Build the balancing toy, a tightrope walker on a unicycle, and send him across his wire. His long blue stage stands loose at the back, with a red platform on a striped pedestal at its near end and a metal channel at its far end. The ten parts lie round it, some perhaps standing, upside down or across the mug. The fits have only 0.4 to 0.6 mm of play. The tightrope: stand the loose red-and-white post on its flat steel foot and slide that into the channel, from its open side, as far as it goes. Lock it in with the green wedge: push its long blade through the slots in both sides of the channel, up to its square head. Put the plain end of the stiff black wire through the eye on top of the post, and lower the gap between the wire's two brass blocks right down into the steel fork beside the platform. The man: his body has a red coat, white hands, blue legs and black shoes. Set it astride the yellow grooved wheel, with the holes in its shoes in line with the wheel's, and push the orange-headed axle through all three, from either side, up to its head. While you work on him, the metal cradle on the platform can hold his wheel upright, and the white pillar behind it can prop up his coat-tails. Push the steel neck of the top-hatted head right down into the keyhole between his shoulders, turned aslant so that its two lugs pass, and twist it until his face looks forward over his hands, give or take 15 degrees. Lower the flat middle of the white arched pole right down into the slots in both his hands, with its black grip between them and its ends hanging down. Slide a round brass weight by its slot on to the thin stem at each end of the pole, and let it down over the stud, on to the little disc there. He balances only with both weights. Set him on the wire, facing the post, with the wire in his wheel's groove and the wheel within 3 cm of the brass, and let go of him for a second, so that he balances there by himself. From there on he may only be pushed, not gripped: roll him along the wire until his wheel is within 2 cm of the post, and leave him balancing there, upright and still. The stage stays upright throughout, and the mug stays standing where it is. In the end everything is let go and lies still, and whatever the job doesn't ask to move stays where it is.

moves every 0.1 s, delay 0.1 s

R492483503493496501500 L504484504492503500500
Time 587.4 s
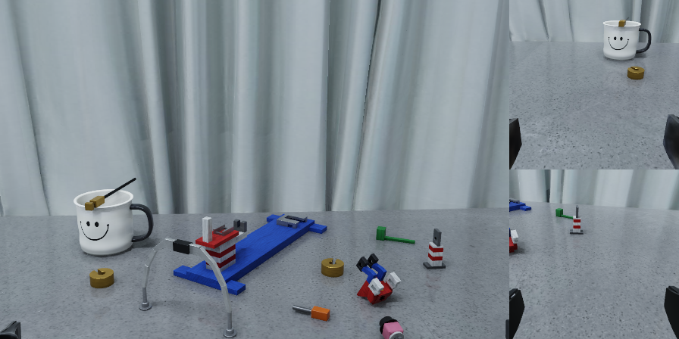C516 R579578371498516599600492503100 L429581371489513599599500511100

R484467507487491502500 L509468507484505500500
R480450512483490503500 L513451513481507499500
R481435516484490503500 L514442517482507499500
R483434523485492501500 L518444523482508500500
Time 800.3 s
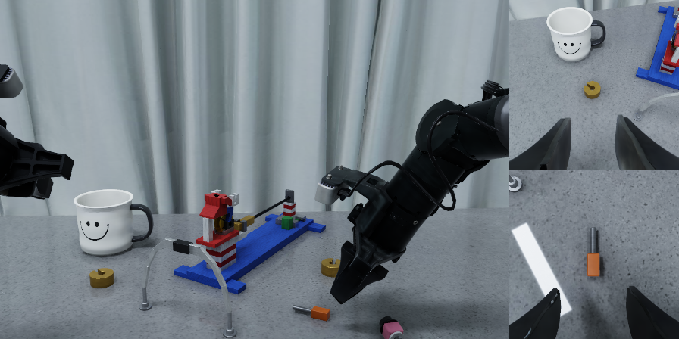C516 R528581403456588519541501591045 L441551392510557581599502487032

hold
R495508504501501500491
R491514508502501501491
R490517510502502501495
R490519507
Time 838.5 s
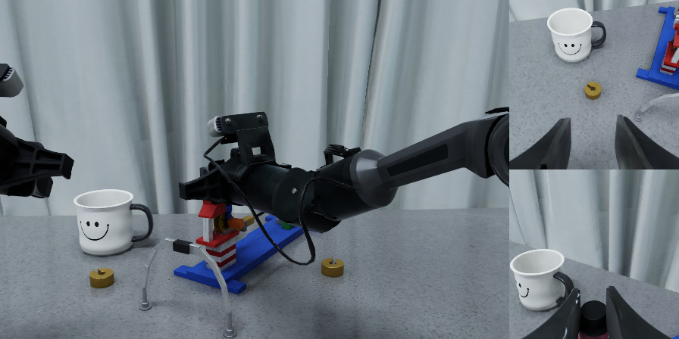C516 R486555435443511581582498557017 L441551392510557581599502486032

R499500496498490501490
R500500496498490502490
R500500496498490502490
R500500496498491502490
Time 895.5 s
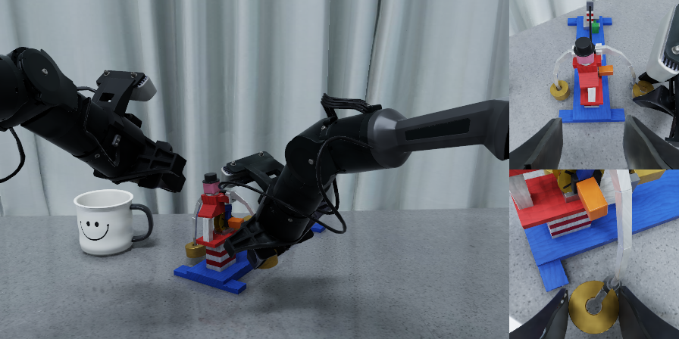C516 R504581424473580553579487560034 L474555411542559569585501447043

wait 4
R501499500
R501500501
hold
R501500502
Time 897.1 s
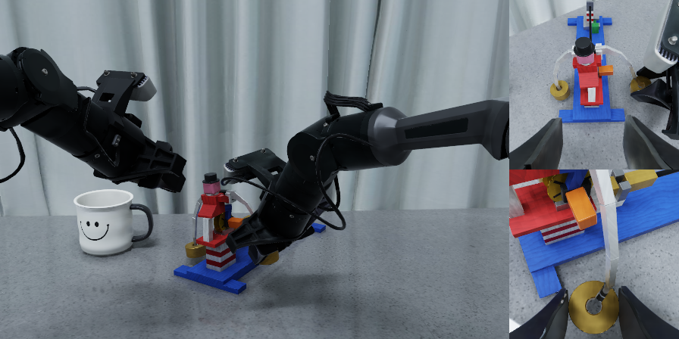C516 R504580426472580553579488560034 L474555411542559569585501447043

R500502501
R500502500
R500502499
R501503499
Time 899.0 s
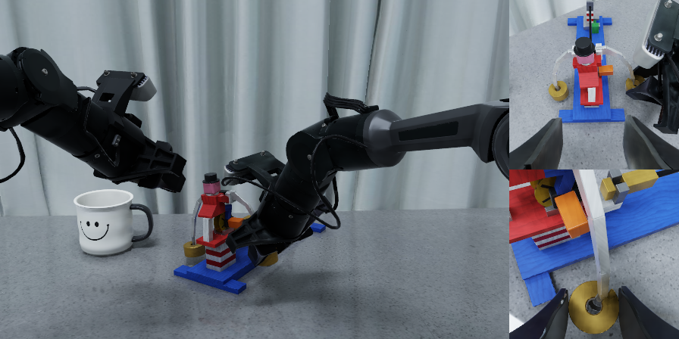C516 R504582428472581551579489560034 L474555411542559569585501447043

R500500503
R500499502
R500499503
R500499503
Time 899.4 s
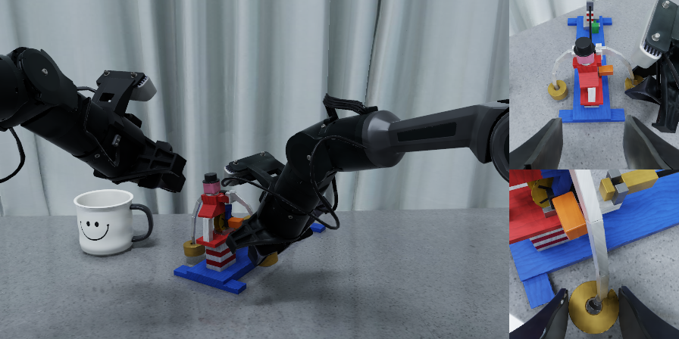C516 R504582429472581551579489560034 L474555411542559569585501447043

R500499503
R500499503
R500499503
R500499503
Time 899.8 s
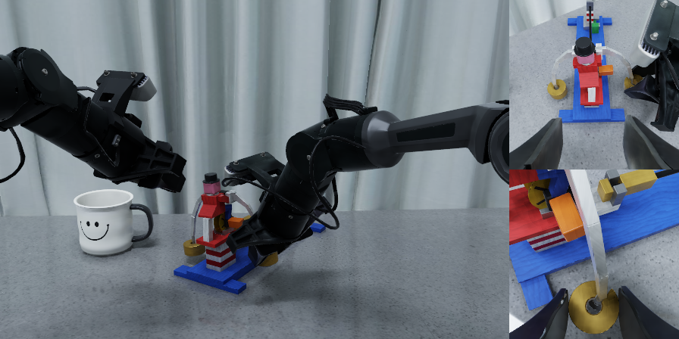C516 R504583429472581551579490560034 L474555411542559569585501447043

R500499503
R500499502499500500490
R500500501498500500490
R500499501
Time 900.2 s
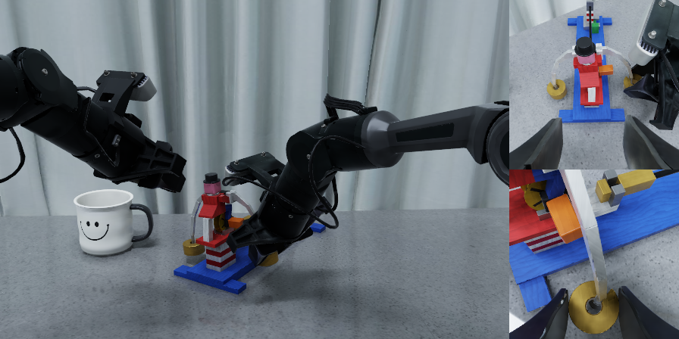C516 R504583429472582551580490560034 L474555411542559569585501447043

R499499501498500500490
hold
hold
hold
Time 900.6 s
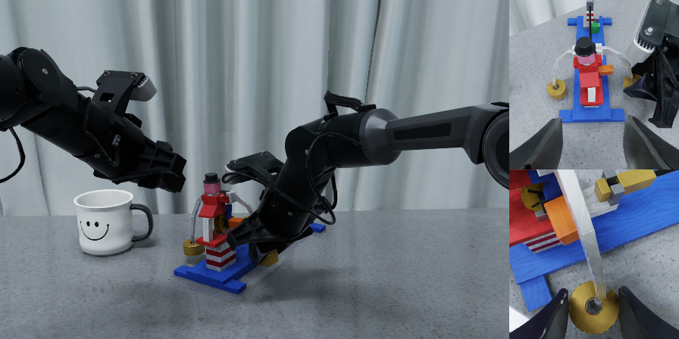C516 R504583430472583549580491560034 L474555411542559569585501447043

hold
hold
hold
hold
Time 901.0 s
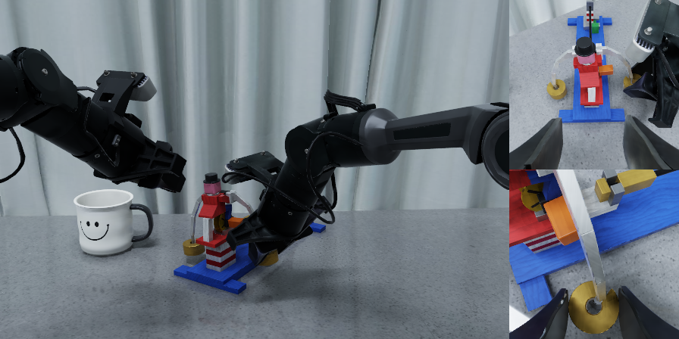C516 R504583430472583549580492560034 L474555411542559569585501447043

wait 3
R499499501502500501490
R498498502504499502490
R498498501504499502490
R498497500504499502490
R498497500504498502490
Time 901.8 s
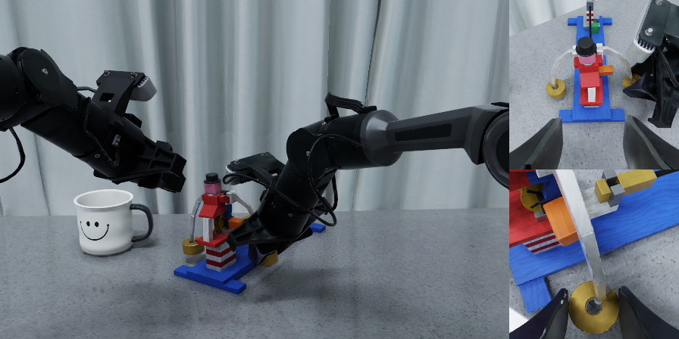C516 R504583430471582549580492560034 L474555411542559569585501447043

R498497499505498502490
R498497499505498502490
R498496499505498502490
R499496498505498501490
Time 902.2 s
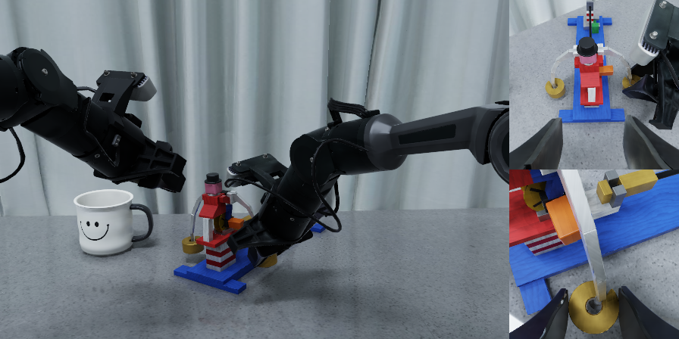C516 R504583430469580551579492560034 L474555411542559569585501447043

R499497497504498501490
R499497498503499501490
R500498498
R500498498
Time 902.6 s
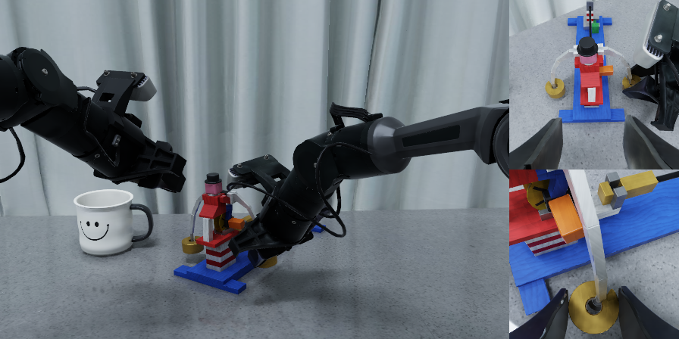C516 R504584430468578553578490561034 L474555411542559569585501447043

R500497499
R500498500
R500498500
R500498501
R500498502502500500490
R500497502
R500497503
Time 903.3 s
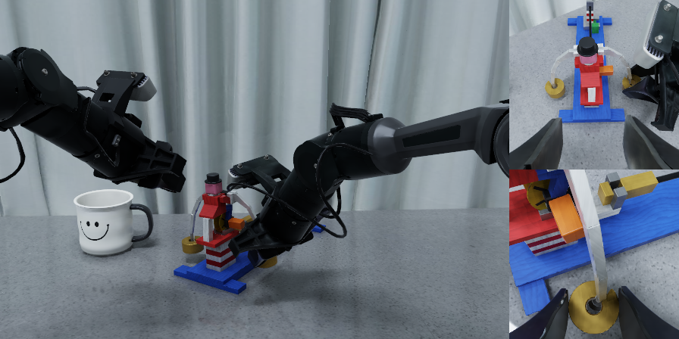C516 R504584430468578553578490561034 L474555411542559569585501447043

R500498503
R500498504
R500498504
R501498504
R501499504
R501500503500500500490
R501500503
R501500503
R500500503
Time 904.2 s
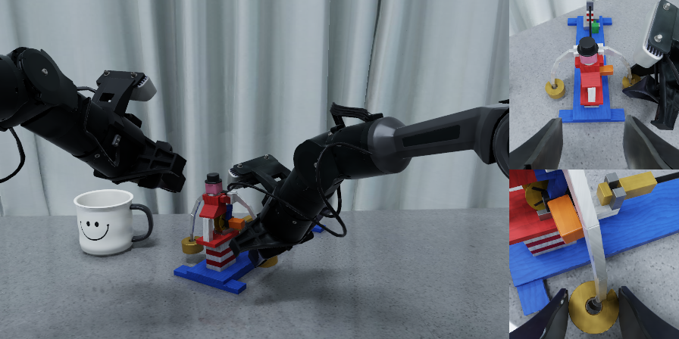C516 R504583430468578553578490562034 L474555411542559569585501447043

R500500503
R500500503
R500500502
R500500502
R500500502
R500500502
R500500502
R499499502501500502490
R498498502502499503490
R498498502503499503490
R498497501503499503490
R499497500504499503490
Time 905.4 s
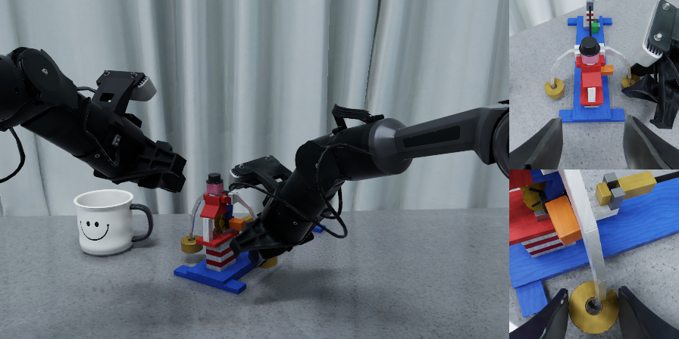C516 R504584430467578553578491562034 L474555411542559569585501447043

R499496499504498503490
R499496498504498503490
R499495498504498503490
R500495497503499503490
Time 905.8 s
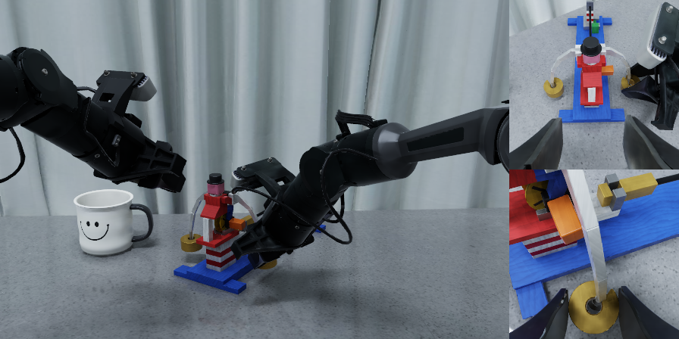C516 R504584431465576555578491562034 L474555411542559569585501447043

R500496497502499502490
R500496498
R501496499
R501496499
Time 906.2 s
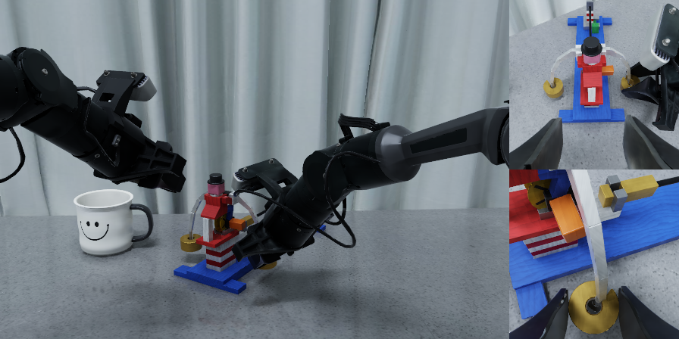C516 R504584431463575556577491563034 L474555411542559569585501447043

R501496500
R501496501502501501490
R501496501
R500496502
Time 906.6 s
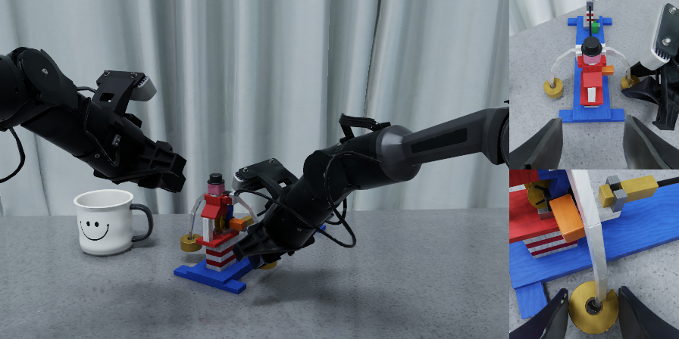C516 R504584431463574556577490563034 L474555411542559569585501447043

R501497501
R500498500
R500498501
R501498501
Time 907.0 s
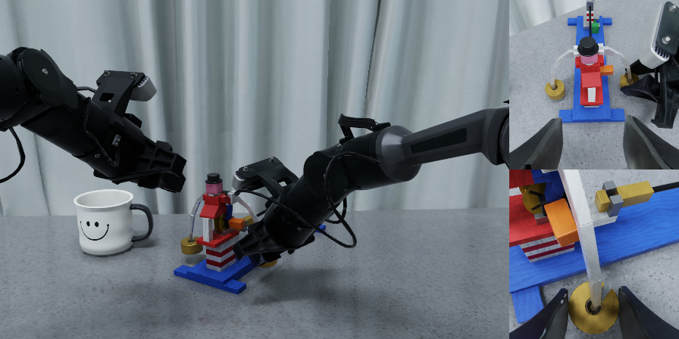C516 R504584432463573557577489563034 L474555411542559569585501447043

R501497500
R501497500
R501497500
R501497500
R501497500
R501497500
R500497500
R500498500
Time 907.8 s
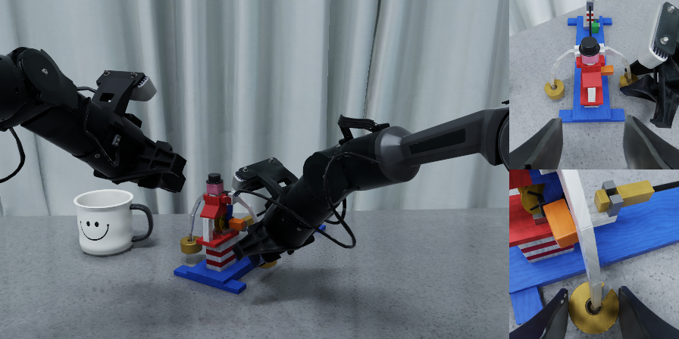C516 R504584432463574557577490563034 L474555411542559569585501447043

R500498500
R501498500
R500498500
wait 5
R500500498499500500490
R500501497498500500490
R500502497497500500490
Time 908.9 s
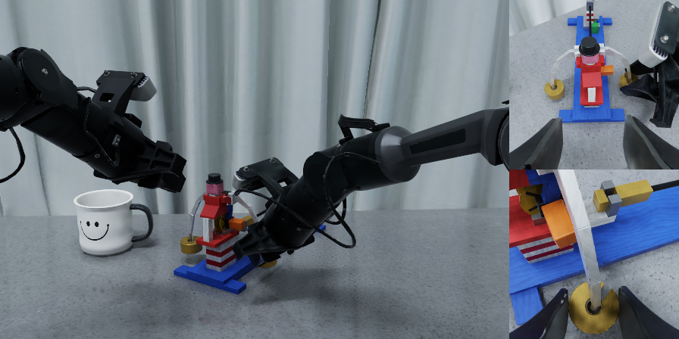C516 R504584432463574557578491562034 L474555411542559569585501447043

R499503497497500500490
R499504497496500500490
R499505497496500500490
R498506497496500500490
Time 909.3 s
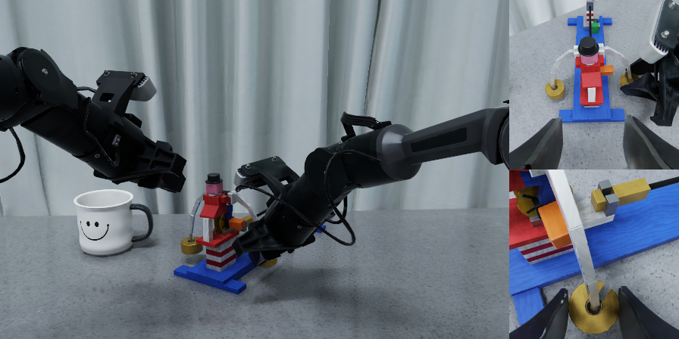C516 R504584432462574556579494562034 L474555411542559569585501447043

R498507497496500500490
R498509497496500499490
R497510496495499499490
R497510496496499499490
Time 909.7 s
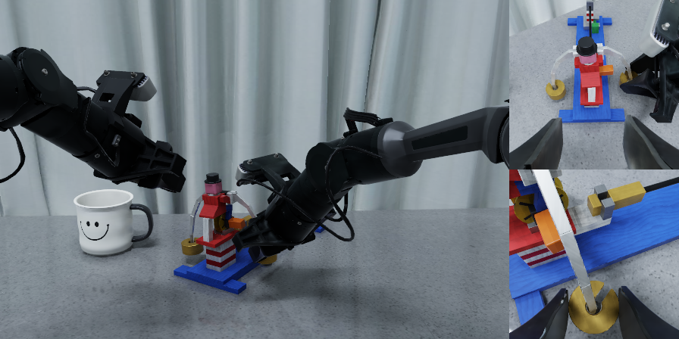C516 R504583432462574555580496561034 L474555411542559569585501447043

R498511497497499498490
R498511497497499498490
R498510497497499498490
R498508496498499498490
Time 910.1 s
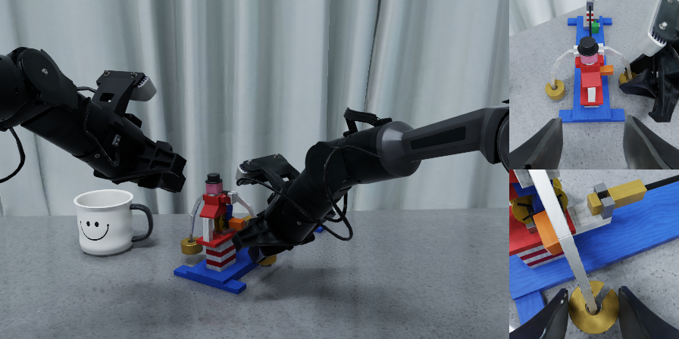C516 R504584432462575554580497560034 L474555411542559569585501447043

R499506496
R500505496
R501505497
R501505498
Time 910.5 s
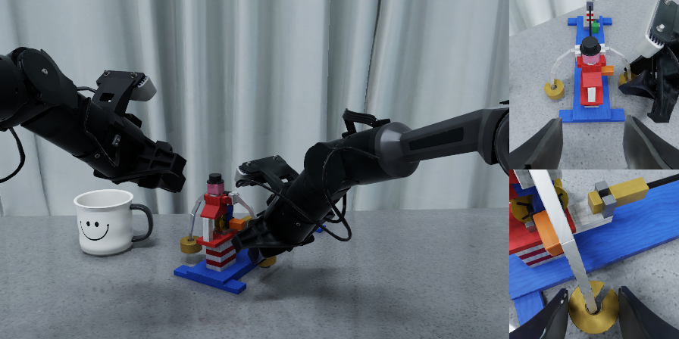C516 R504584432462575554580497561034 L474555411542559569585501447043

R501504498
R501503498
R501503499
R501503499
R501502499
R501502499
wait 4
R500500499
R501498499
R501497498500500499490
R501496498
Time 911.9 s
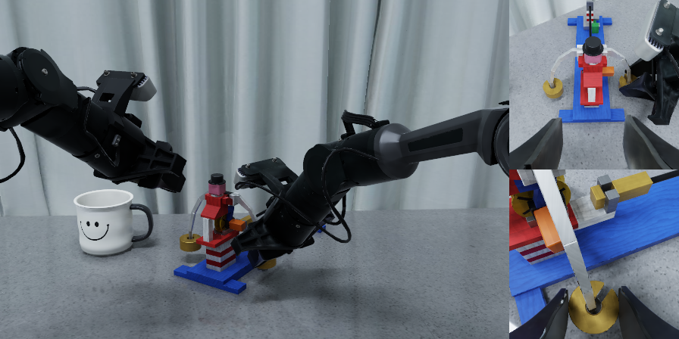C516 R504585432462576553579497561034 L474555411542559569585501447043

R501496497500501498490
R502495497
R503494497499501497490
R502494497499500497490
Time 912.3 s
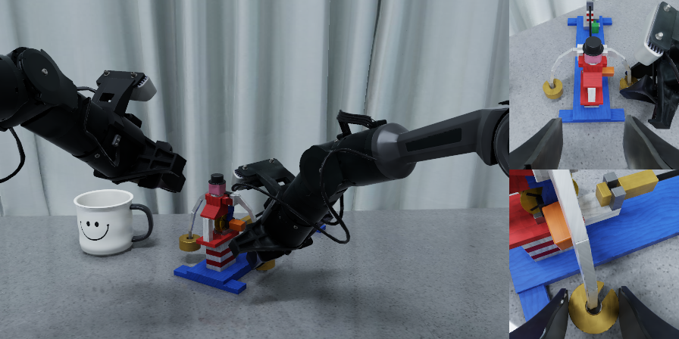C516 R504585431464577553579496561034 L474555411542559569585501447043

R502493498499501497490
R502493498499501497490
R502493498500501497490
R502493499500500497490
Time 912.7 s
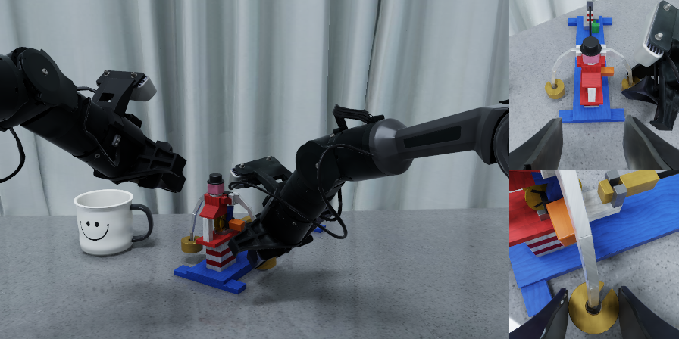C516 R504584430467578552580494560034 L474555411542559569585501447043

R502492500
R502492499500500498490
R501492499501500497490
R502491499
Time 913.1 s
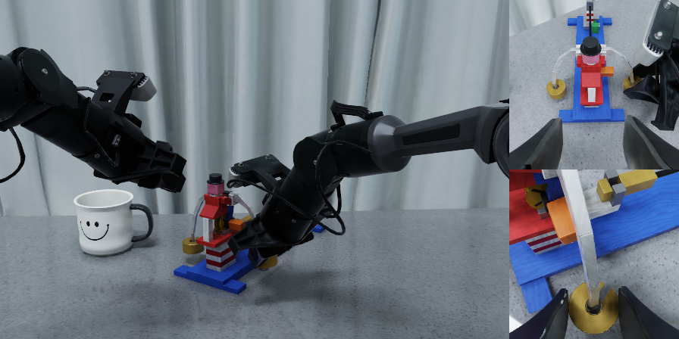C516 R504583429469579552579492560034 L474555411542559569585501447043

R502491500
R502490500
R501490499
R501491499
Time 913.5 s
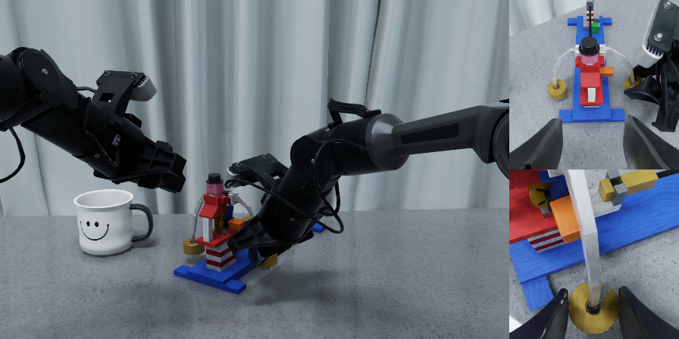C516 R504583429470580552579491560034 L474555411542559569585501447043

R501491499
R502491499
R502491500
R502491500
R501493500
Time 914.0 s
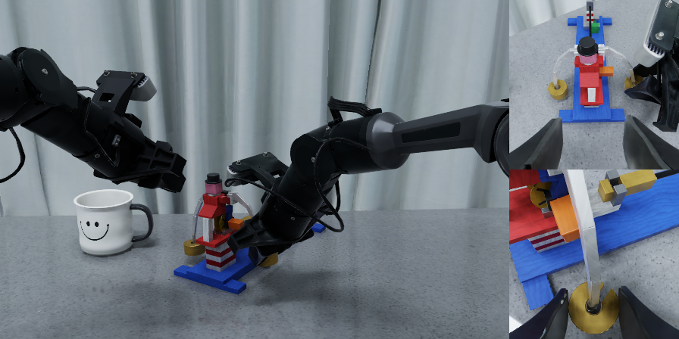C516 R504582429470580552579491560034 L474555411542559569585501447043

R501494500
R500495500
R500497500
R500498500
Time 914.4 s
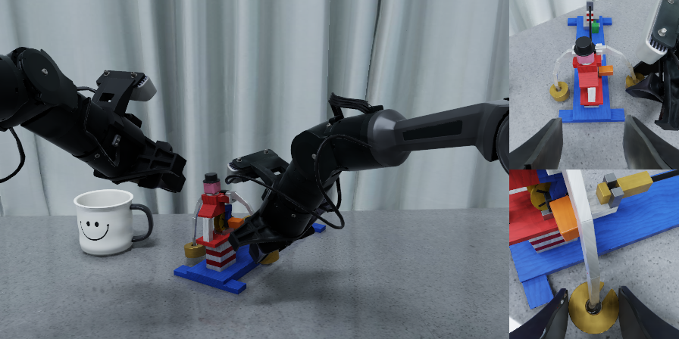C516 R505581429470580552579490560034 L474555411542559569585501447043

R500498500
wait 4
R499499501
R499500501
R498500501
R497501501
R498501501
R498500501
R498500502
R498501502
R499501502
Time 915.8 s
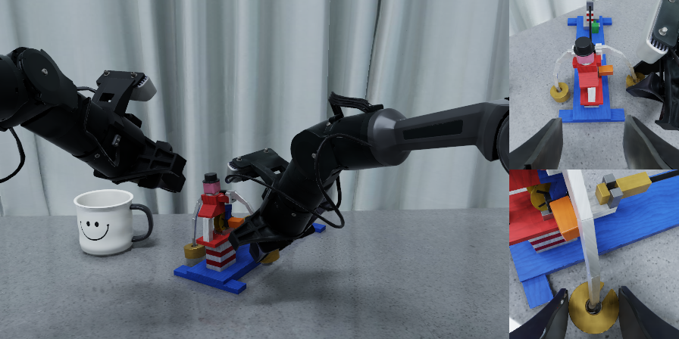C516 R505581429471580553579490560034 L474555411542559569585501447043

R498501501
R498501501
R499501501
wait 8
R498500501
R497500501
R498499501
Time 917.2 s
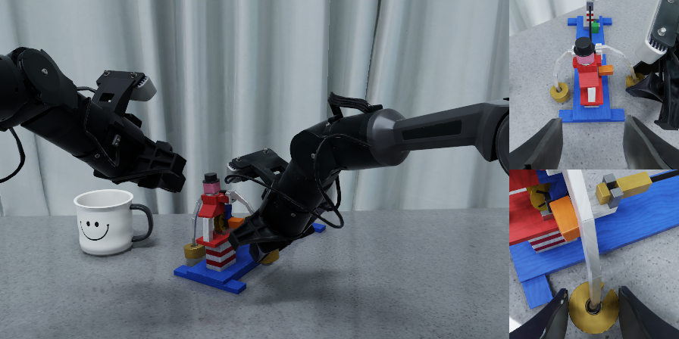C516 R505581429471580552579490560034 L474555411542559569585501447043

R498499501
hold
hold
hold
hold
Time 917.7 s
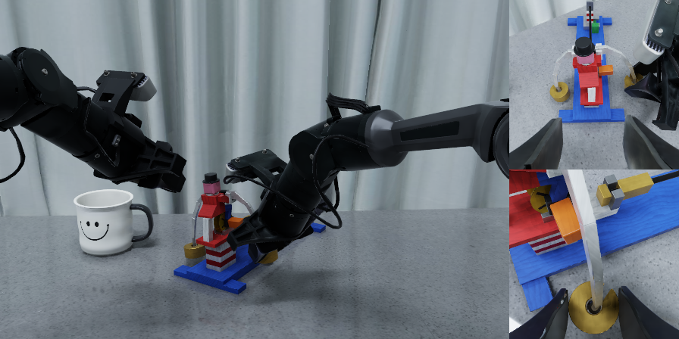C516 R504581429471580552579490560034 L474555411542559569585501447043

hold
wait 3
R500500501500500499490
R500500502
R500501502
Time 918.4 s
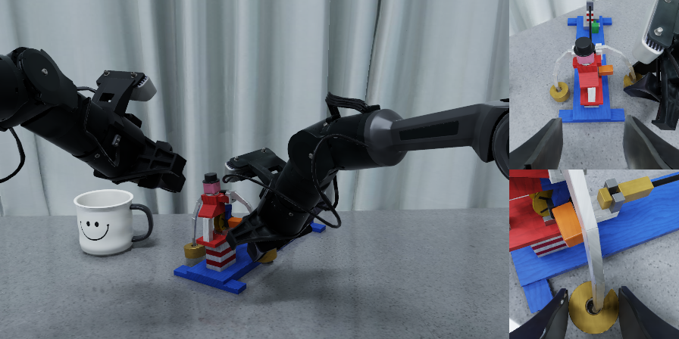C516 R504581429470580553579490560034 L474555411542559569585501447043

R501502501
R502501501
R502501501
hold
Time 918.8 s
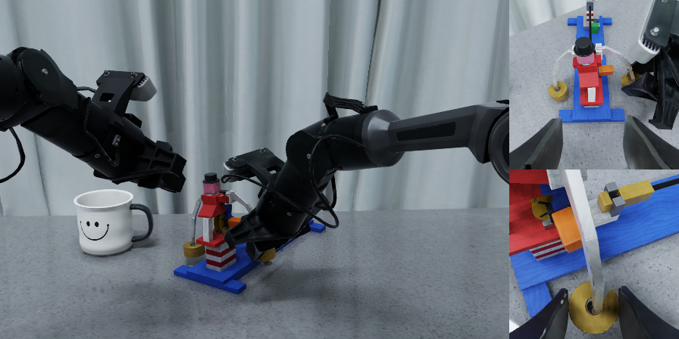C516 R503581430471579553579489560034 L474555411542559569585501447043

hold
hold
R502501499
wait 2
R501502499
R501503500
R501503500
R501504500
R501505500
R501505500
R501506499
R501507499
R502507500
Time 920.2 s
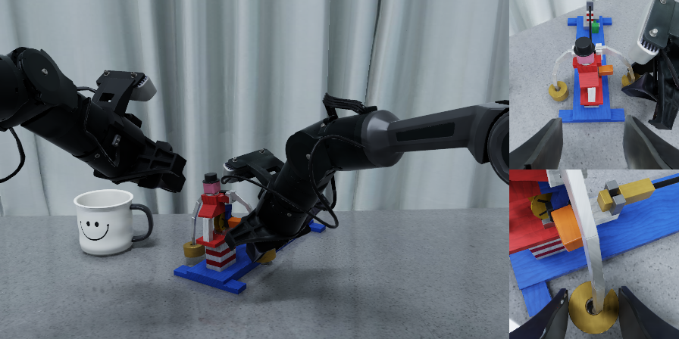C516 R504582430471580553579489560034 L474555411542559569585501447043

R501506500
R502506500
R502506500
R502506500
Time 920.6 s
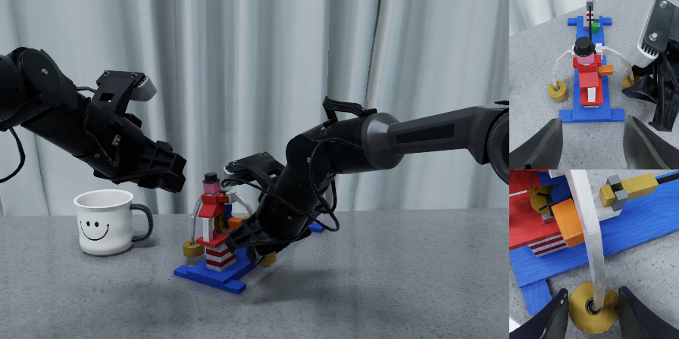C516 R504583430471580552579489560034 L474555411542559569585501447043

R502505500
R502503501
R501502501
R502502501
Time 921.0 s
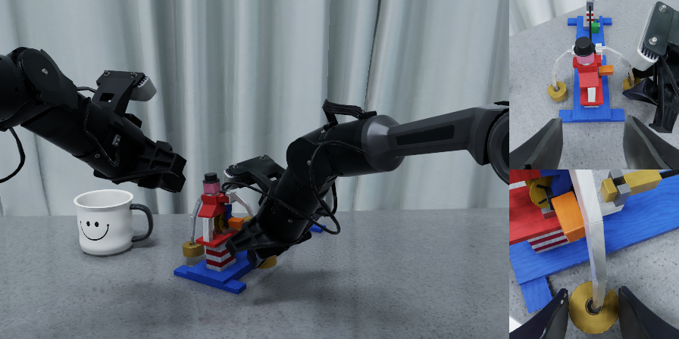C516 R504584429471580552579489561034 L474555411542559569585501447043

R502502501
R502501501
R502501501
R502501500
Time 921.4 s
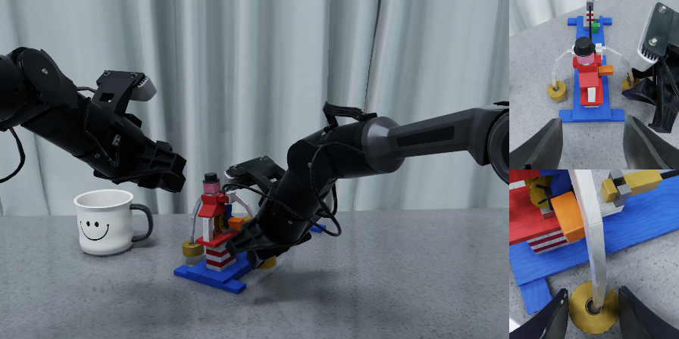C516 R504584430470580553579489561034 L474555411542559569585501447043

hold
hold
hold
hold
R500500500500500500520
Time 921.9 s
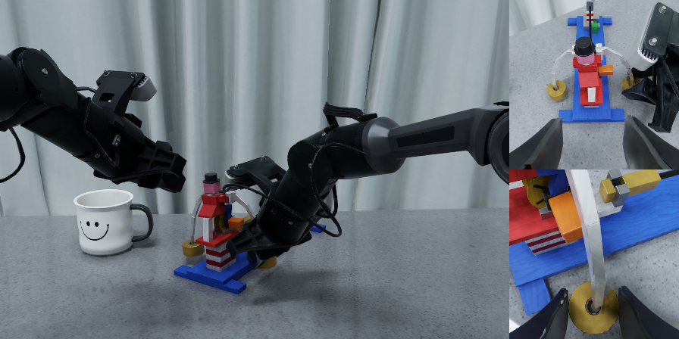C516 R504584430470580553579489560034 L474556411542559569585501447043

R500500500500500500520
R500500500500500500513
hold
hold
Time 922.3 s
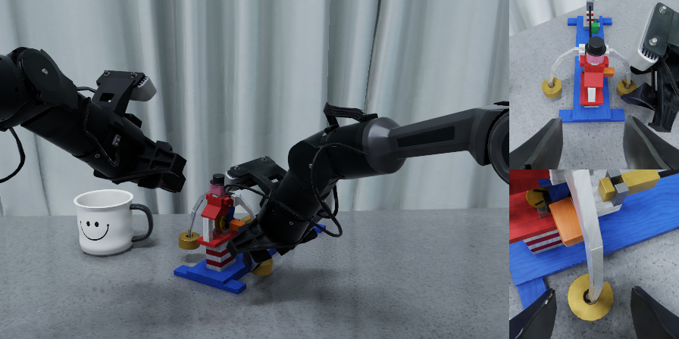C516 R504584430471580553579489560052 L474556411542559569585501447043

hold
hold
hold
hold
hold
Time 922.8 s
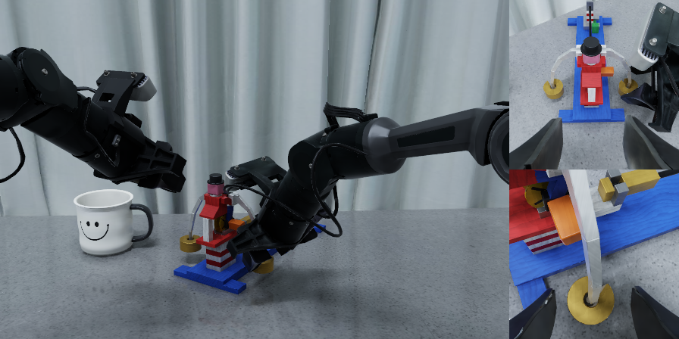C516 R504584430471580553579489560052 L474556411542559569585501447043

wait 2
R503491489498499500500 L506508519500498501500
R506481478497498499500 L512516537500496502500
R504468473497493502500 L522526544498498503500
R500461473497488506500 L530532540496501503500
